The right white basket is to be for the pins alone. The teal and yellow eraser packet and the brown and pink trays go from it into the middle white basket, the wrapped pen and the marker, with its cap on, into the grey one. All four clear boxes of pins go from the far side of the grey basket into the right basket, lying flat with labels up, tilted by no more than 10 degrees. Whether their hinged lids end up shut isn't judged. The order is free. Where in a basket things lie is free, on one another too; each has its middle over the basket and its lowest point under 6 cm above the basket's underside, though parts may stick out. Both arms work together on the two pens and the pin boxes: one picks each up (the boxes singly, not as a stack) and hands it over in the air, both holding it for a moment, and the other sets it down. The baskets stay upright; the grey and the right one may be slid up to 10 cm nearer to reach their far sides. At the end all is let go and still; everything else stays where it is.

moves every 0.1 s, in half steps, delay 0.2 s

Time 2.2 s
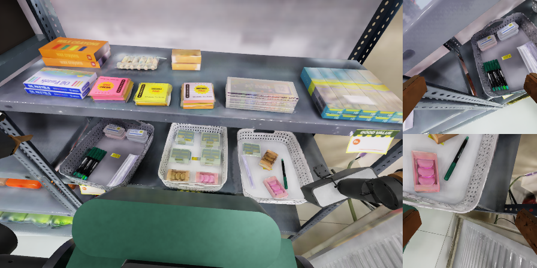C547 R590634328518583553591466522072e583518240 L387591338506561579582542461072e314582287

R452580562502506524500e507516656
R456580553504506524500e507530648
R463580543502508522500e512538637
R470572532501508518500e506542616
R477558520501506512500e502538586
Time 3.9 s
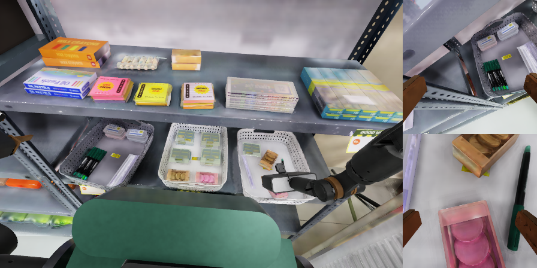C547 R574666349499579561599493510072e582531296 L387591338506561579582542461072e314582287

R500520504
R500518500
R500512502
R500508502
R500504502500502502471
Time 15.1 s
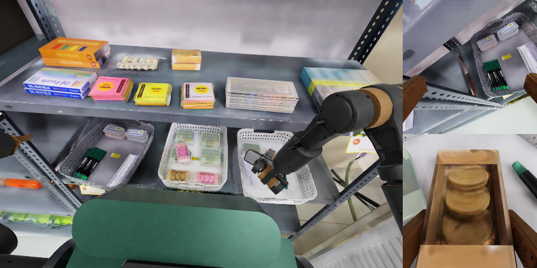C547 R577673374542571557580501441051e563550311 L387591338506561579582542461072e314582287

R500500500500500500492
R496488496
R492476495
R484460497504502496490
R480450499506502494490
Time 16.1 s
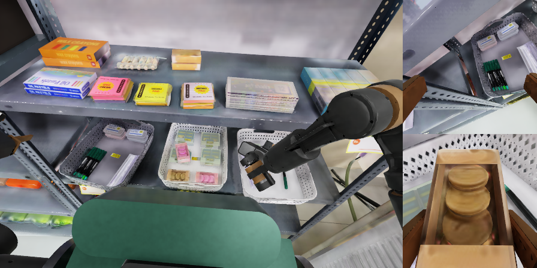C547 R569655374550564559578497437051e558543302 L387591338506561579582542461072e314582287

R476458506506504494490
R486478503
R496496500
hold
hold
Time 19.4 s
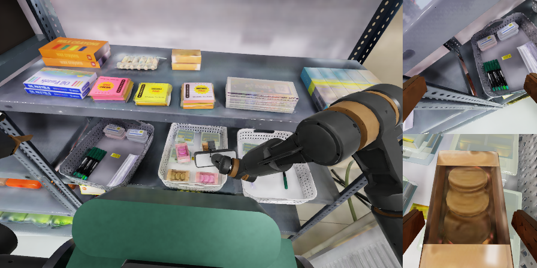C547 R513664376492572569599498513067e546545295 L387591338506561579582542461072e314582287

hold
R502486498
R502472496502500502500
R504458500512498503505
R510450503518496505505
R512452503521494509500
R512454505523494508500
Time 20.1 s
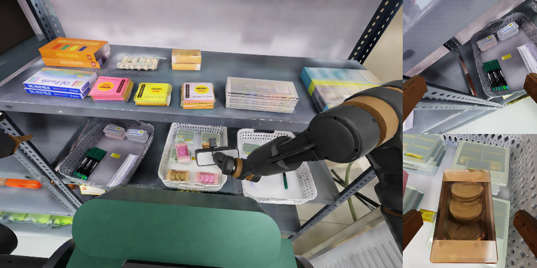C547 R515656376490566574599499515071e550542295 L387591338506561579582542461072e314582287

R508478501510498505500
hold
hold
hold
hold
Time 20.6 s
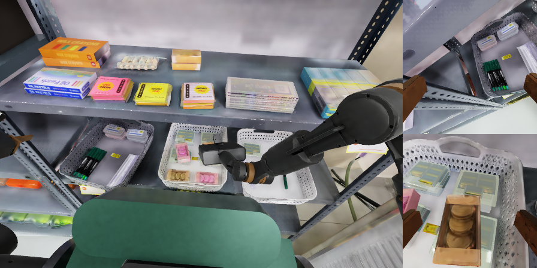C547 R516650377485558580598501517071e556540298 L387591338506561579582542461072e314582287

R506502504502502498500e494504500
R523508516508504497500e486512505
R542514531514506495500e481522511
R563514543518510493500e475530516
R576512551523510492500e469540518
R576506553527506492500e465548521
R572500551531500492500e461554519
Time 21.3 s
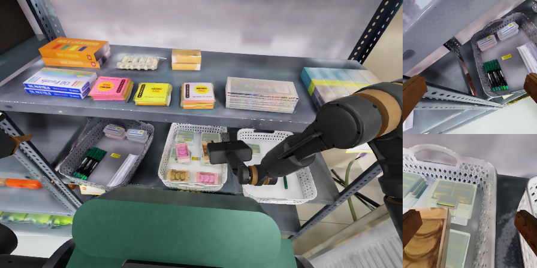C547 R532652388495543590599494509071e550548301 L387591338506561579582542461072e314582287

R562490548534492494500e457562517
R543484539532484496500e457566515
R520478529532476496500e459568511
R497476516528468498500e459570509
R478478502522460500500e462568503
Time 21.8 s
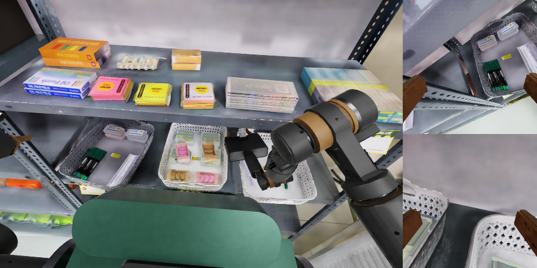C547 R543647398485516598598487517071e541562305 L387591338506561579582542461072e314582287

R459482487514454501500e464566499
R448490474506452502500e468560494
R443494464500452502500e471556492
R443498456494454502500e475550490
R446504450490458501500e477542490
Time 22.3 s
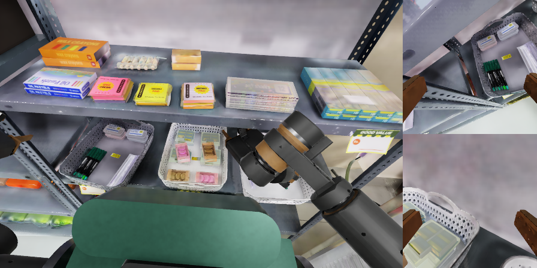C547 R531643393444504583582487556071e532579305 L387591338506561579582542461072e314582287

R454506451490462499500e481536491
R465506458490470499500e485530493
R474506468492480499500e489520493
R485502481496488498500e494510496
R495500492e498504500
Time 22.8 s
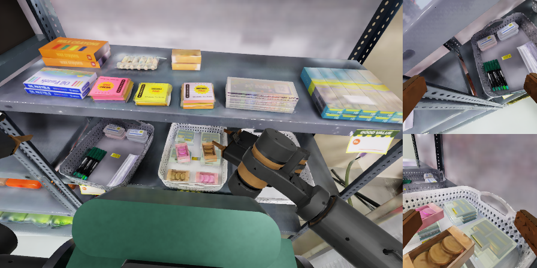C547 R520644381421510561561494579071e527588303 L387591338506561579582542461072e314582287

hold
hold
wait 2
R504500504e502502504
R513500511e507508510
R526500520500498496500e511516517
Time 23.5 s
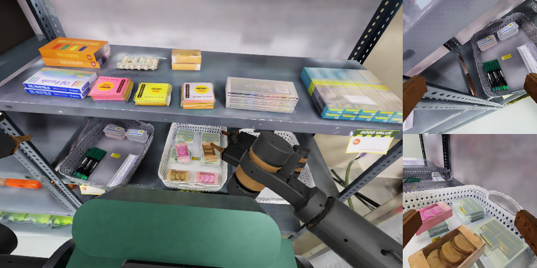C547 R520644381420511559558494581071e527590304 L387591338506561579582542461072e314582287

R538500529499496492500e518524525
R549500533499496490500e522530530
R557506536499494488500e529538534
R561510536497492486500e533546538
R562518532495492482500e535550536
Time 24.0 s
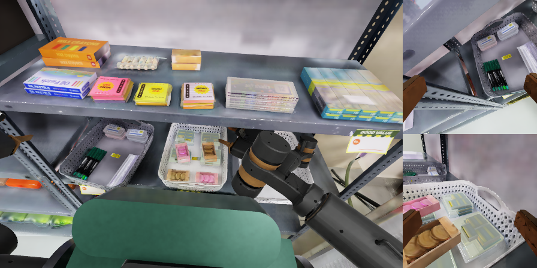C547 R530644388419517555555491583071e532596309 L387591338506561579582542461072e314582287

R562524526492490478500e537552533
R562530520490490477500e539556533
R559536516488490475500e540558529
R555542508484488473500e542560525
R550544500482488473500e540558521
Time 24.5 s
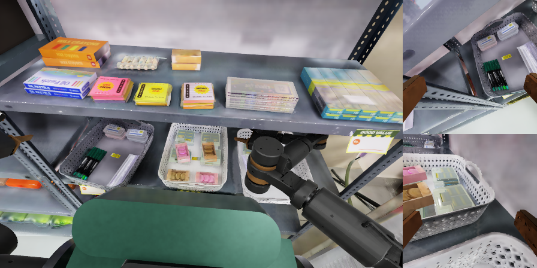C547 R547650395419538545544488589071e542610318 L387591338506561579582542461072e314582287

R544546497482488473500e537554517
R540546493484490475500e533550512
R533542492484492477500e529544508
R525536490487494481500e523534506
R519528491491494487500e516524503
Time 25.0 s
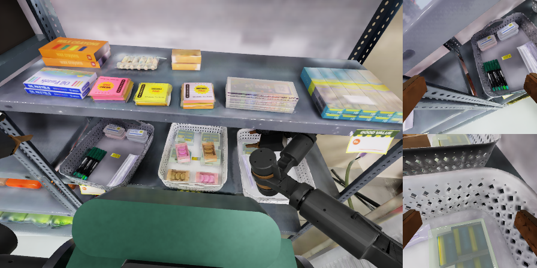C547 R558662393427562529533495594071e551623322 L387591338506561579582542461072e314582287

R510514495493496492500e510514503
R504506498e504506502
hold
hold
hold
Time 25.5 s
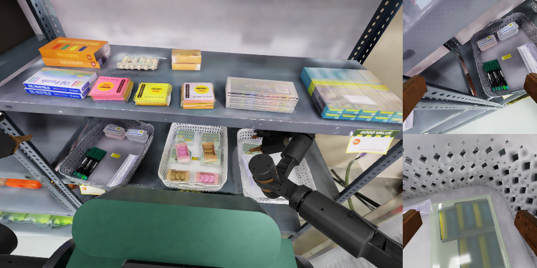C547 R560665392431568524530497595071e554628323 L387591338506561579582542461072e314582287

hold
R504510500502498506500
R506520500503498512500
R506526500501498512500
R506526502501498510500
R502522500
R500520500
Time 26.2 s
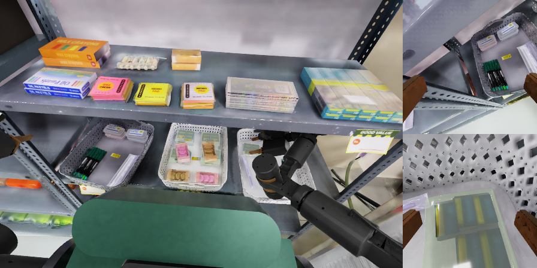C547 R561670392425562523529499596071e557631324 L387591338506561579582542461072e314582287

R500514500
R500508500
R498504500500500502480
R500502500500500502480
R500500500500500500486
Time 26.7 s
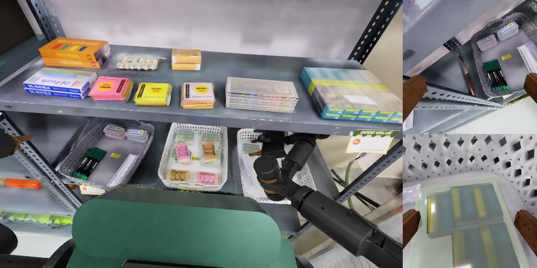C547 R561673392424561523529499596066e558632323 L387591338506561579582542461072e314582287

R500500500500500500486
R502500500500500500486
R502490500
R504480498502502502490
R498462498507504510490
R494450500507508514490
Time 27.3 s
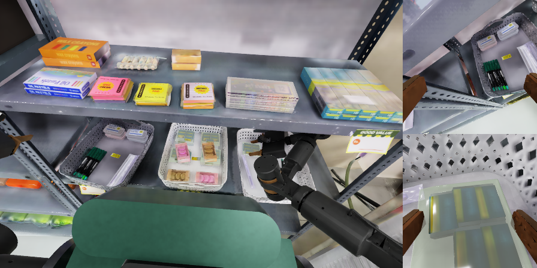C547 R562671392424560525529498596065e557631323 L387591338506561579582542461072e314582287

R488440503509510517490
R482432501512512523490
R478430502514514525490
R476430504514516525490
R474434502512514525490
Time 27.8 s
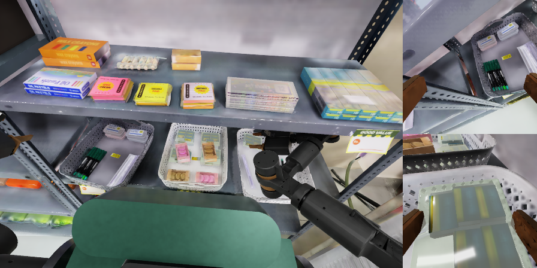C547 R558655392418543537539495592065e553626323 L387591338506561579582542461072e314582287

R474440502512514525490
R480450501509512519490
R484460499507508516490
R492478501505504510490
R498496500
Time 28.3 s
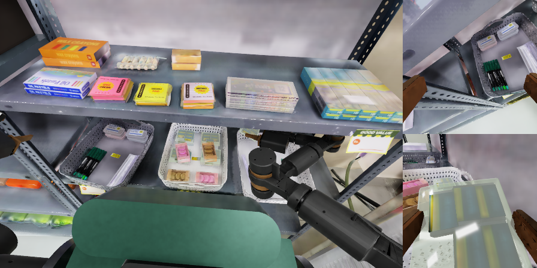C547 R552640393416521550551496586065e545620320 L387591338506561579582542461072e314582287

hold
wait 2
R494500504500498498490e500498500
R479500516500492496490e502500502
R460502527497486492490e506502504
R442510532497480488490e508502505
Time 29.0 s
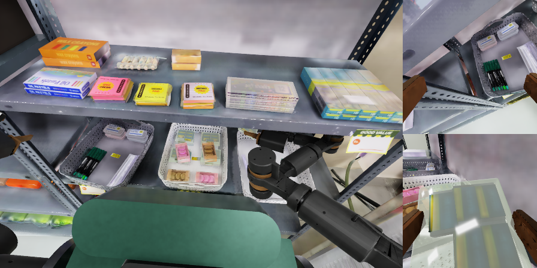C547 R548640395415522547547495588065e545619319 L387591338506561579582542461072e314582287

R428516533499474484490e513502509
R418524530497470480490e515502511
R411532523494468476490e517502511
R413542512494470476490e515502511
R418548502494472476490e513502509
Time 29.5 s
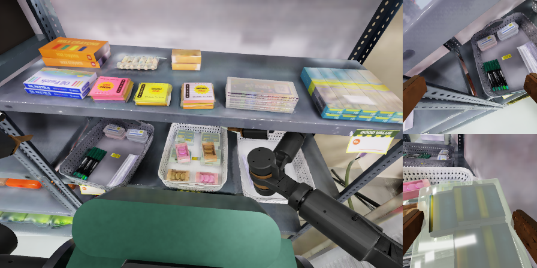C547 R530644403411536526525492597065e548620321 L387591338506561579582542461072e314582287

R429552493494474476490e513500509
R445550490495478480490e513500507
R461540489497484484490e508500505
R479526491497492490490e502500502
R492508497e502500500
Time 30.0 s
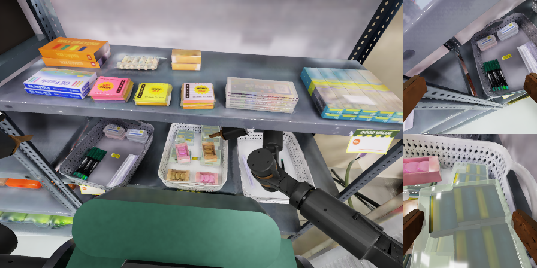C547 R512657402416555505502494600065e551620323 L387591338506561579582542461072e314582287

hold
hold
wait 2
R500510500501498492490
R502518500503498482490
R500518498501500484490
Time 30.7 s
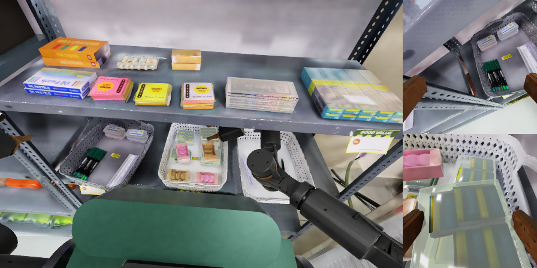C547 R512660402420560504500494600065e551620323 L387591338506561579582542461072e314582287

R498518498501500490490
R500516500502500494490
R498512500
R498506500500500498514
R500502500500498498507
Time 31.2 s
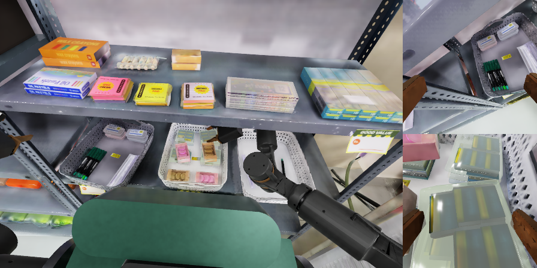C547 R512664402424565505501494600065e549620323 L387591338506561579582542461072e314582287

hold
hold
hold
hold
R500496500
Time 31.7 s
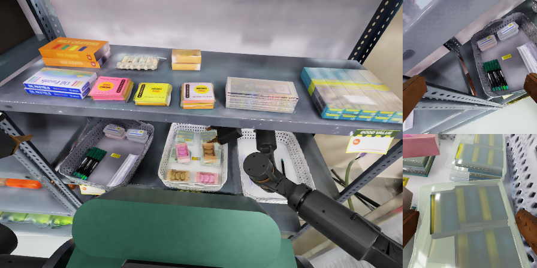C547 R512665401425566503500494600071e549621323 L387591338506561579582542461072e314582287

R500492500
R502488500500502504500
R502484498501502508500
R502480498501502512500
R500476498499502518500
R496476498500502526500
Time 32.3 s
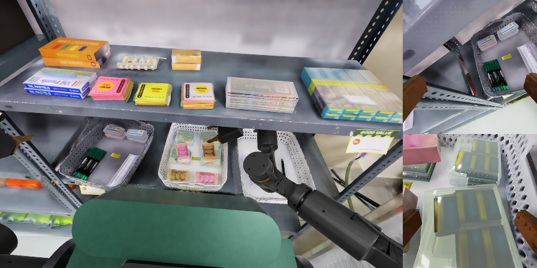C547 R512661401422562505501494600071e549621322 L387591338506561579582542461072e314582287

R496476498500504530500
R496480496500506530500
R496486496500506528500
R496490496500504524500
R496490498499502520500
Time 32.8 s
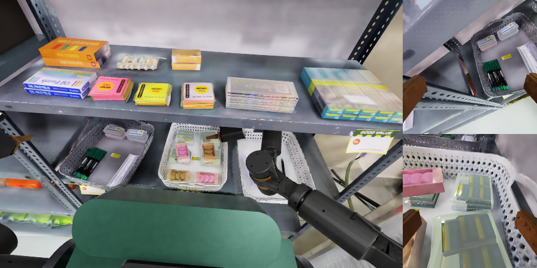C547 R510654400408538508507494600071e549622322 L387591338506561579582542461072e314582287

R498496500499502510500
hold
hold
hold
hold
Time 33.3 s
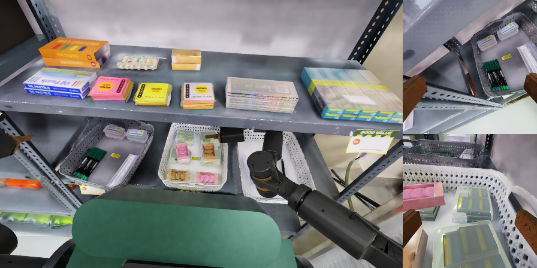C547 R510653400405530510509495600071e549623321 L387591338506561579582542461072e314582287

R506496504502502500500e500496500
R521482514506508502500e496488500
R540466529510518503500e492478499
R561454538514528503500e486468495
R579450536516534503500e479460493
R594454527514538505500e477452492
R603464512510544503500e475446488
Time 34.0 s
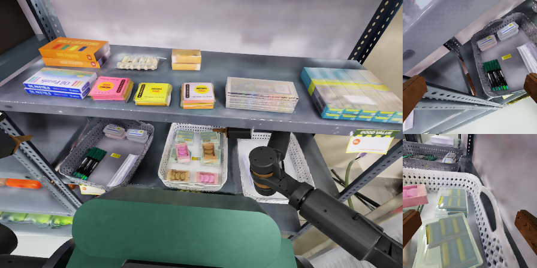C547 R523645408409526531528485595071e546617320 L387591338506561579582542461072e314582287

R604480492506546502500e471442482
R600500469500544502500e470440480
R588522443492542503500e472440478
R571538423488538501500e472440474
R551550402482532499500e472444472
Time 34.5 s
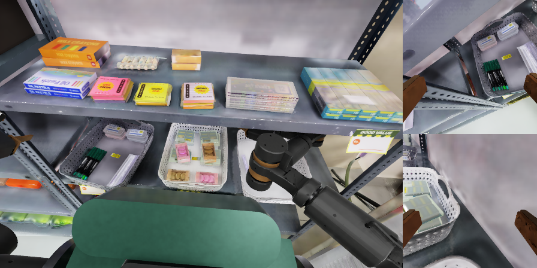C547 R552644400431525568567484573071e538601315 L387591338506561579582542461072e314582287

R532556389478526500500e474448470
R514556387476522502500e478454470
R502550390478516502500e480460471
R495542402482510499500e484470477
R493530426486508499500e487476481
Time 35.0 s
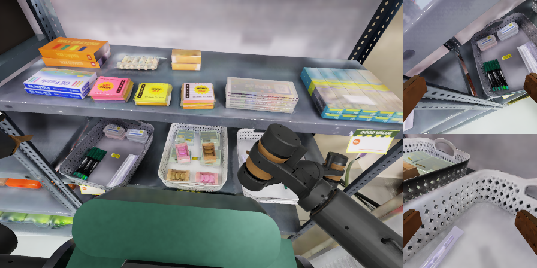C547 R558658373446539574580496560071e533589309 L387591338506561579582542461072e314582287

R493516458490504501500e493486488
R497504486e498494496
hold
hold
hold
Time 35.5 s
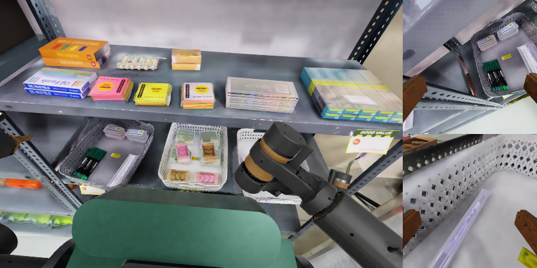C547 R557662363448545573582501558071e530585305 L387591338506561579582542461072e314582287

hold
R496508502498500496462
R492518505494500494462
R488520505492500495471
R490520505492500495483e499480492
R490518505494500496494e506476500
R491516509496500496500
